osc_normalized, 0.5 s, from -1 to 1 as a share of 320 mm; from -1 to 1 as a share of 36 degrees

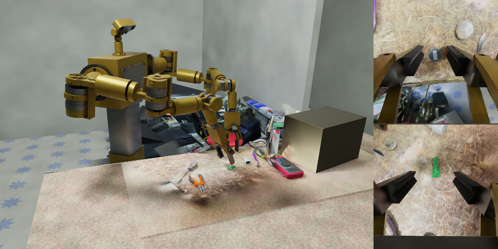R 560 -50 62, 24 34 -91, 81 -58 0, 69. L 544 168 20, 8 -12 -99, -85 -53 0, 43. Camera 836 -1417 755, -32 88 -34, 94 34 0

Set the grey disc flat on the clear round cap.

[0.000, 0.000, 0.000, 0.000, 0.000, 0.000, -0.54, -0.001, -0.007, -0.011, 0.000, 0.000, 0.000, 0.20]
